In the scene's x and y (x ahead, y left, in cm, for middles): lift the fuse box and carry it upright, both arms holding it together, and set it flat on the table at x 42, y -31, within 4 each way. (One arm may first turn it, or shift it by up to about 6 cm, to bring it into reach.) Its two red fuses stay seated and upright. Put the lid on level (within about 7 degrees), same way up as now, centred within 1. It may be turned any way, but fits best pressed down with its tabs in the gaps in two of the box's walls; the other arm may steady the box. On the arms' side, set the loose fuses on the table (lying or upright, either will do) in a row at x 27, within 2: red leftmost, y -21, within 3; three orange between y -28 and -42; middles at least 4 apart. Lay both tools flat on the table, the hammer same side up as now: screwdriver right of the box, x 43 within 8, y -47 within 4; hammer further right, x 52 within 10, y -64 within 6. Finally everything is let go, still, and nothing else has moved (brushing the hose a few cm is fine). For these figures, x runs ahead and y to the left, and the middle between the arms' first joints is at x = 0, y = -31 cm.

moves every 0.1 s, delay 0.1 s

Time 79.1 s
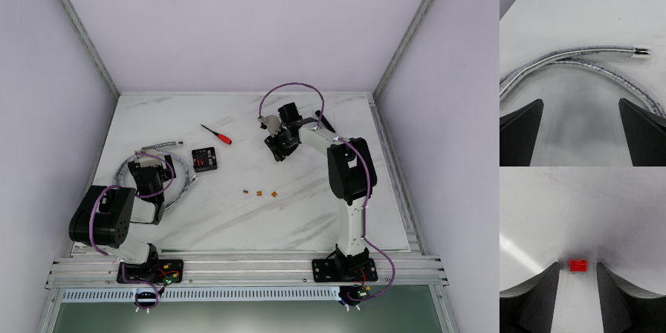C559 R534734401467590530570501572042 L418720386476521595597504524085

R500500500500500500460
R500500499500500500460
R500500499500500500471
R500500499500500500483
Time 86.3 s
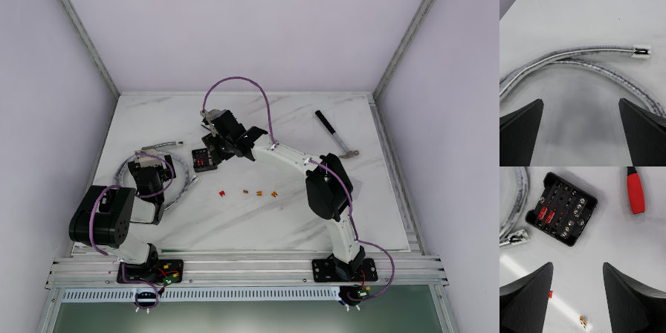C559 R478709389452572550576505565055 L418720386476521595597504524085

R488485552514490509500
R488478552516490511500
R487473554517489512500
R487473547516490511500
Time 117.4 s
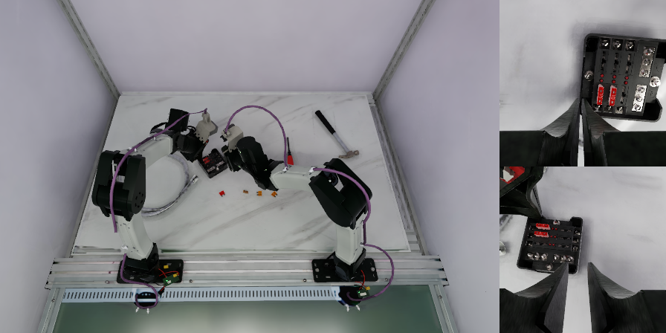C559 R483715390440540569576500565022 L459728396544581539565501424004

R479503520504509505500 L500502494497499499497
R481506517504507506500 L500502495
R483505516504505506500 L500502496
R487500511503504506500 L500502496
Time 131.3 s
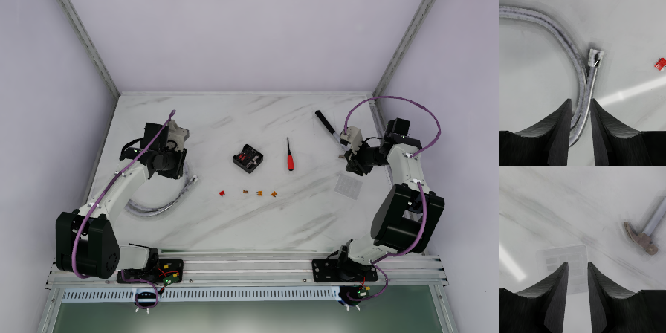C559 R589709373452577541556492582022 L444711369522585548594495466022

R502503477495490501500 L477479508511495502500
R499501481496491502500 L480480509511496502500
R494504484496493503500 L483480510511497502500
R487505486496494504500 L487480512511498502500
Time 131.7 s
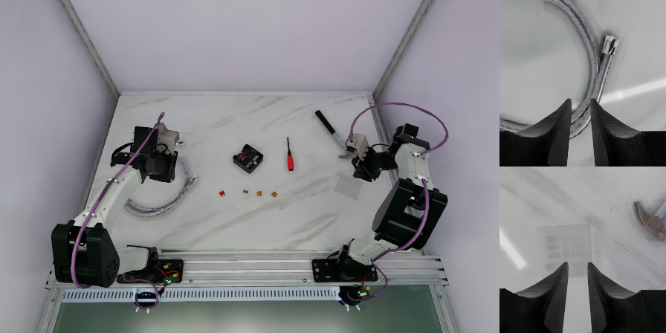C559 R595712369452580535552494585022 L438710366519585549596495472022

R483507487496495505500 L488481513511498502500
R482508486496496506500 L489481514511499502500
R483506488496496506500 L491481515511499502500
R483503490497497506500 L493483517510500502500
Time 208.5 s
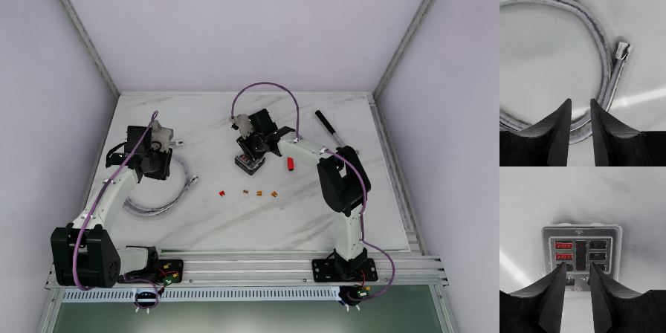C559 R503723395452578541566501575026 L434709369516583554597498474022

R504504482493499496500
R504503482494499496500
R504503482494499496500
R504502482494499496500
R504502482494499496500
R505502483494499496500
R505502484494499496500
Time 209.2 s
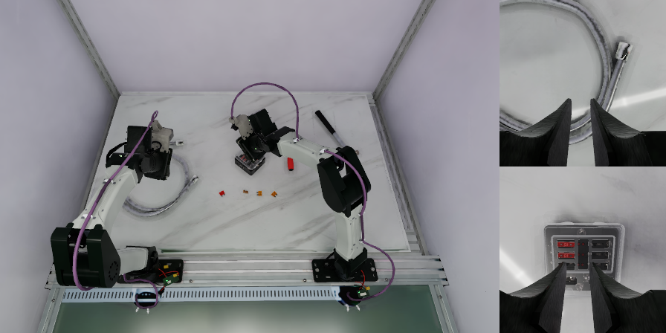C559 R503723395452578541566501575026 L434709369516583554597498474022

R505502484494499497500
R505502485494499497500
R505502485494499497500
R505502485494499497500
R505502485494499497500
R505502485494499497500
R504502485495499497500
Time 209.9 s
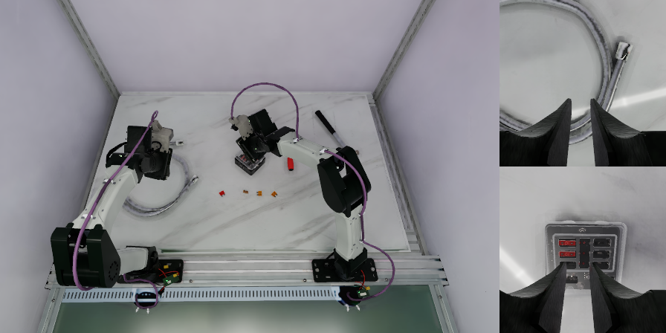C559 R503723394453579540566501575026 L434709369516583554597498474022

R503502488496499497500
R502501492497500498500
R502501496
R502501498
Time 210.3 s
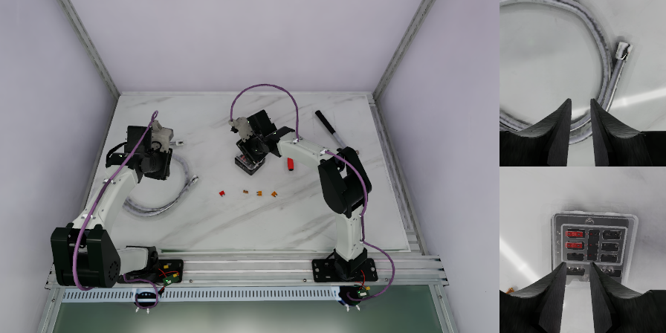C559 R504723391454581537565503576026 L434709369516583554597498474022

R502500498
R501500498
R501500498
R501500498
R501500498
R501500498
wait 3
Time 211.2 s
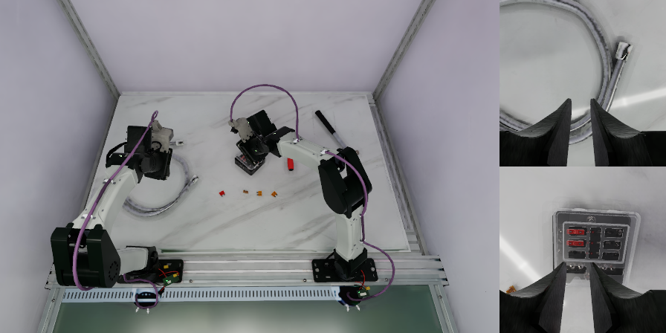C559 R504723391454581536565503576026 L434709369516583554597498474022

hold
hold
hold
hold
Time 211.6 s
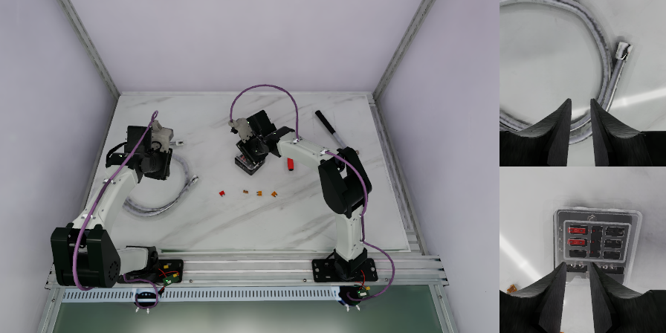C559 R504723390454582536565503576026 L434709369516583554597498474022

R500492503502501501518
R500484503504501502518
R499474504506500504513
R499464508508501506500
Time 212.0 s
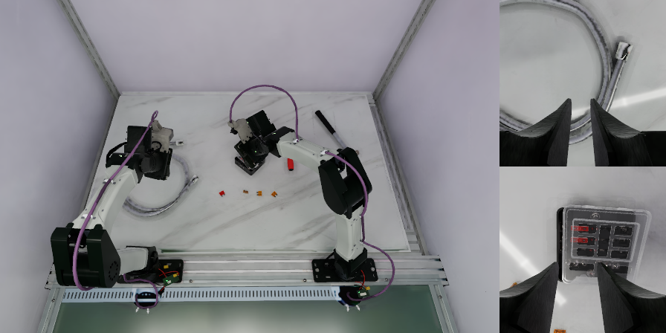C559 R504723389455582534564504576044 L434709369516583554597498474022

R497459512510507506500
R495457515511514507500
R494459518511521507500
R492461521511526507500
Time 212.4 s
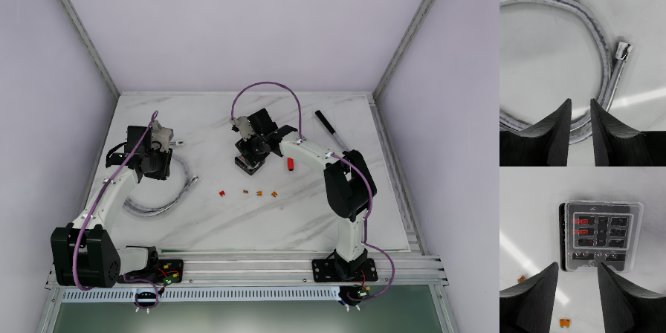C559 R505718388456582538569503573044 L434709369516583554597498474022

R493467524510529506500
R495471528509531505500
R497478529509532504500
R499489528507533503500
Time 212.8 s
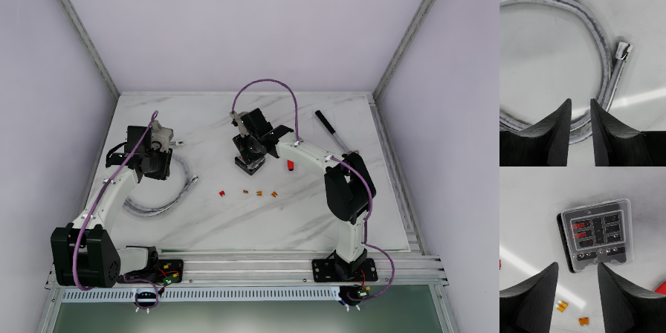C559 R503713389465580548583503555044 L434709369516583554597498474022

R501498525506533502500
R501503523504533501500
R503502523505533501500
R502497524506533502500
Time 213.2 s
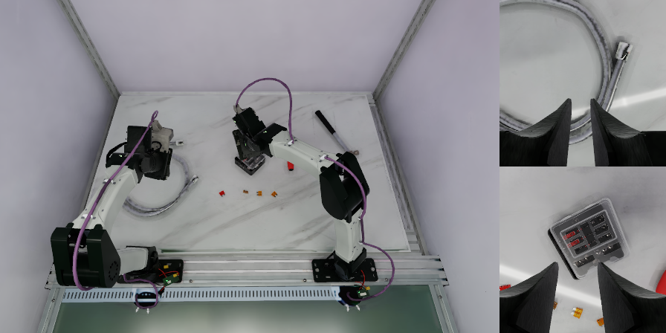C559 R503713392480580556595502531044 L434709369516583554597498474022

R503496523507533502500
R504498521506533501500
R504502518506533501500
R505505516506533500500
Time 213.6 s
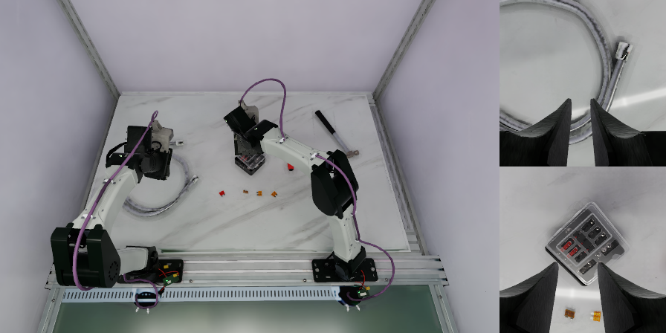C559 R503713394496580560600502504044 L434709369516583554597498474022

R506507513506533500500
R507506512506533499500
R507508511506526499500
R508509510505519498500
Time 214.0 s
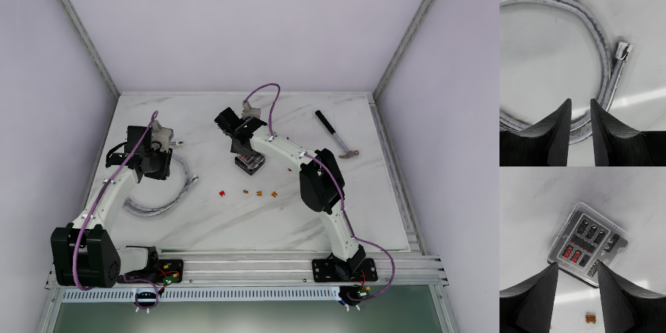C559 R503715395513580559597502477044 L434709369516583554597498474022

R510510508505513498500
R507507510505509498500
R505506511506506498500
R506508510505504497500
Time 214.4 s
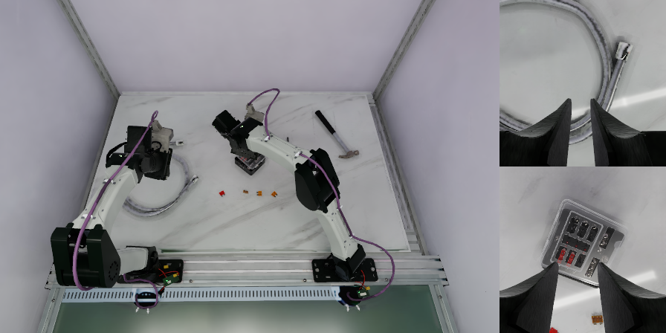C559 R504718394520580556594501466044 L434709369516583554597498474022

R506510509504503496500
R506510509504503496500
R506509509504503496500
R505509509504502496500
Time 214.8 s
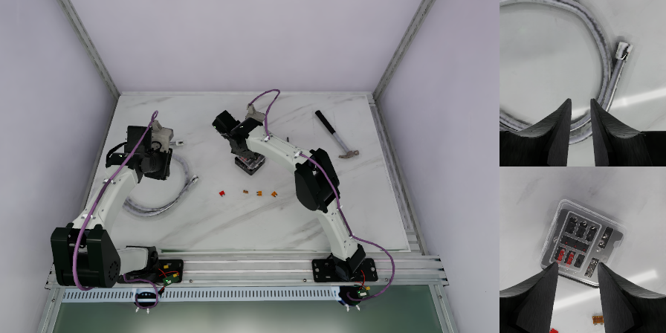C559 R505718394521580556593501464044 L434709369516583554597498474022

R505509509504502496500
R505509509504502496500
R505509509504502496500
R505509509504502496500
R505509509504502496500
R505509509504502496500
R504508509504502497500
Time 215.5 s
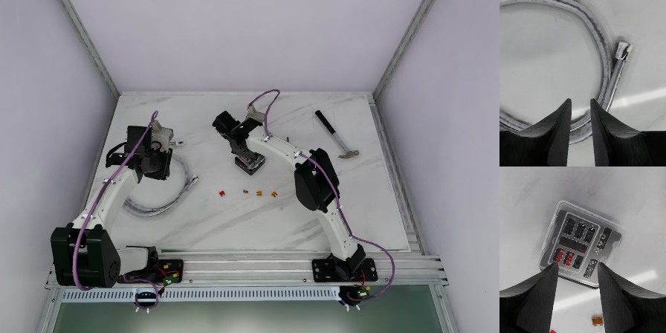C559 R505719394522580556593499464044 L434709369516583554597498474022

R501504508503501499500
R499499508503501501500
R498496507503500502500
R498495507503500502500
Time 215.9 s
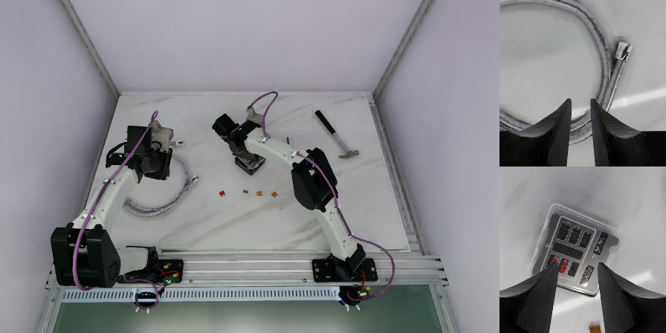C559 R507721394525579556593496463044 L434709369516583554597498474022

R498496506503500502500
R499496506
R499496505
R499494505
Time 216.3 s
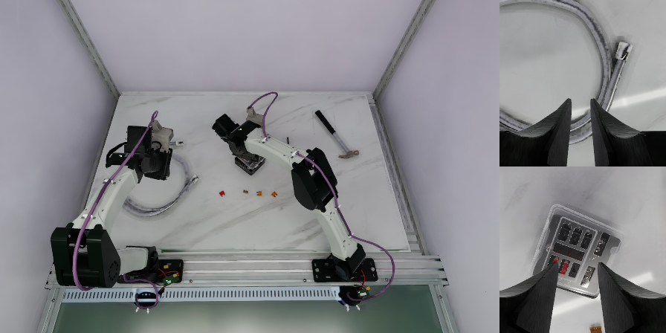C559 R506722394525579556593497463044 L434709369516583554597498474022

R498494506
R498494505
R499494505
R499494505
R498494505
R498494505
R498494506
R499493508
R500491511
R500491512
R500491513
R500491513503500502500
R500492512503500502500
R500492511503500502500
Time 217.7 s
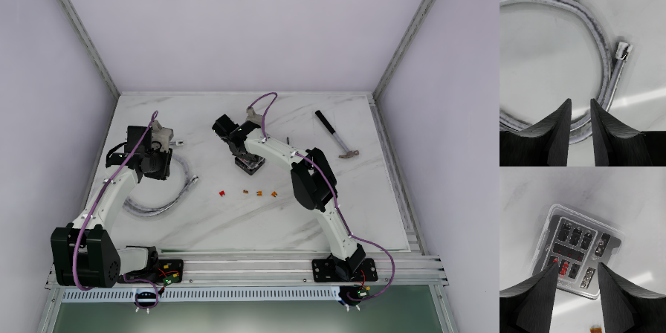C559 R506722395525579556593496463044 L434709369516583554597498474022

R499492510503500502500
R499492510503500502500
R499492510503500502500
R499492510503500502500
R499492510503500502500
R499492510503500502500
R499493508
R499494506
